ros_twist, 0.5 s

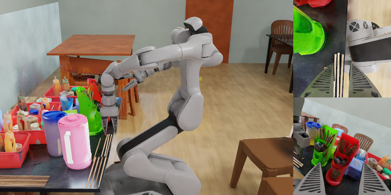R 106 -257 243, 93 1 -37, 13 -94 32, 119. L 224 3 40, -2 -3 -100, -97 24 1, 47. Base. Camera 509 1681 871, -27 -90 -34, -96 29 0

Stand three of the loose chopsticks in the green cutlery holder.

right_twist: {linear: {x: 0.000, y: 0.000, z: 0.000}, angular: {x: 0.00, y: 0.00, z: 0.00}}
right_gripper: {position: 0.119}
left_twist: {linear: {x: 0.028, y: -0.006, z: 0.008}, angular: {x: 0.05, y: -0.03, z: -0.07}}
left_gripper: {position: 0.048}
cmd_vel: {linear: {x: 0.000, y: 0.000}, angular: {z: 0.000}}
